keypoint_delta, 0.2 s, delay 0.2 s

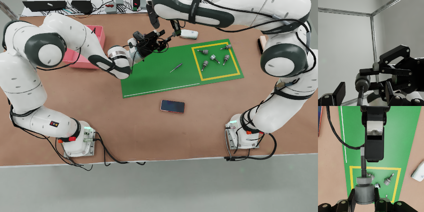R 100 624 600, 34 94 6, -24 3 97, 30. L 46 653 600, 82 -54 17, -53 -84 -11, 64. Camera 1018, 1 95 31, 100 -1 0

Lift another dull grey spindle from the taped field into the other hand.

R489500505499498535516495476 L500500500498496499502504501
